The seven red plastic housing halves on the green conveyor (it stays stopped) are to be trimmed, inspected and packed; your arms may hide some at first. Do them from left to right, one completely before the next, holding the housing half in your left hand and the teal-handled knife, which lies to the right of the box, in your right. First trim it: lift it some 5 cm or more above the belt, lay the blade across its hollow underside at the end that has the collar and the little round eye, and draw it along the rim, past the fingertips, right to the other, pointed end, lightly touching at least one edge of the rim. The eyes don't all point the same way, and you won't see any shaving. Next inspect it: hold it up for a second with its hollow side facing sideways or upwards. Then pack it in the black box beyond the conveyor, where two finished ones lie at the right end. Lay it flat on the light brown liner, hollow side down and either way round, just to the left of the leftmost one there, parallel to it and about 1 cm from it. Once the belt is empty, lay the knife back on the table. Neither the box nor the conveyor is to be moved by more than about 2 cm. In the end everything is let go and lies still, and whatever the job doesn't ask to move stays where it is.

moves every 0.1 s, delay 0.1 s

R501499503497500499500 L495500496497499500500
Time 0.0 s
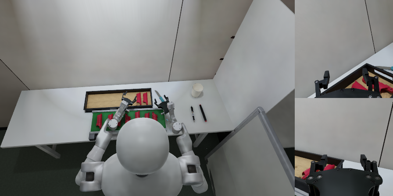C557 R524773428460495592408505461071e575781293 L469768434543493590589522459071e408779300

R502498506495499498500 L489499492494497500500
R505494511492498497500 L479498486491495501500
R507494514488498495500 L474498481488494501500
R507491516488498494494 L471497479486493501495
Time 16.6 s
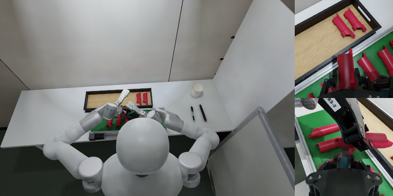C557 R468779391434566537455504411023e586747342 L462776409528580553590497457038e379732327

R499497499e503489505
R501497500
R500497499
R500500500
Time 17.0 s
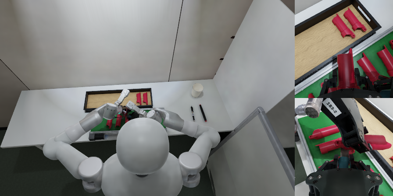C557 R468778391434566537455504411023e586744343 L462776409528580553590497456038e379732327

hold
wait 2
R502499503
R503499505
R506499512501501501490
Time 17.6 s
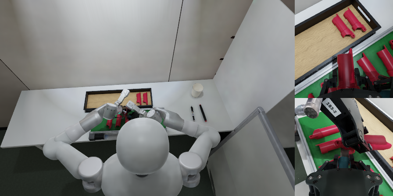C557 R468778392434566536455504411023e587744343 L462776409528580553590497457038e379732327

R509499516
R512499520501501501490
R512498522
R513498523502500501490
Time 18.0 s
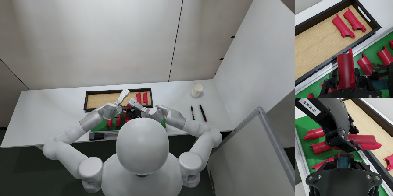C557 R472778399433565537455504411023e588742343 L462776409528580553590497457038e379732327

R513498523503500501490
R514498523504501500490
R512498520504501500490
R507498514
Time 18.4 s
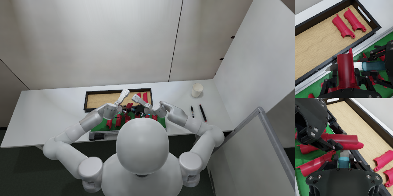C557 R476778407432562539455507411023e590739343 L462776409528580553590497457038e379732327

R506498512502501500490
R506498511503500500490
R506498510
R506498509
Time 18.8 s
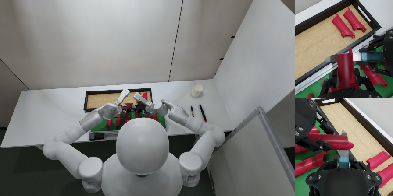C557 R478777411432561541455510411023e591738343 L462776409528580553590497456038e379732327

R504499508
R505499508502501500490
R503499505
R503499505
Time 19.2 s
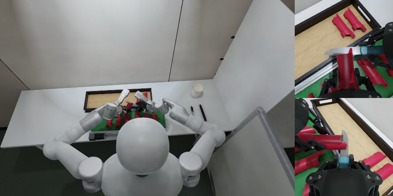C557 R479777414432560542455511412023e591737343 L462776409528580553590497456038e379732327

R503499506
R502500504
hold
hold
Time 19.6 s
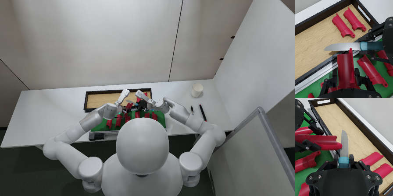C557 R480776416432560543454511412023e591737343 L462777408528580553590497456038e379732327

hold
R506504501 L500495501499500496490
R513507503 L500490501497500493490
R520507500 L497489503495498488490
R520507494 L497489504494498484490
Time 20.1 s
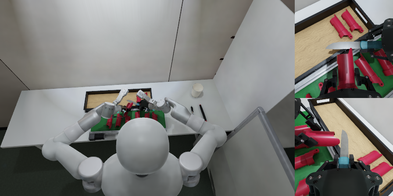C557 R484778416432560543454511412023e594736341 L463774408537578550589485457038e378732325

R518505490 L493491506493497483490
R517505489499499501490 L493492506492498483490
R516504489 L492493507492498483490
R516505489498500501490 L492493507492497483490
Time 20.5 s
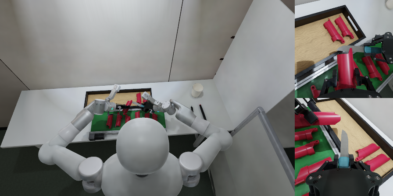C557 R492779413432560542455510411023e600735336 L461770410556571543582458462038e375732320

R514503487 L492494507492497482490
R514503487498500501490 L491494507493498482490
R512502488 L490495508493498483490e497499495
R511502489498500501490 L490496508492497483490e498499497
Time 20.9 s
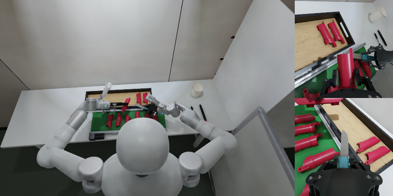C557 R498780408431560541455508411023e604734331 L459767412573557538568433469038e373733318

R510501488 L490496509492497483490
R510501489 L491496508492498483490
R509501489499499501490 L493495507492498483490
R508501489 L494494507492498482490
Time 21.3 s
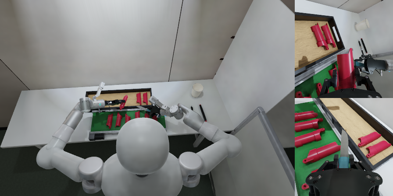C557 R502781404430560539456506411023e608732327 L455764415585540535549415479038e374735317

R508502490499500501490 L494494507492498482490
R507502489 L495494506492498482490
R507501490498500501490 L496493505492499482490
R506501490 L497493505492499483490
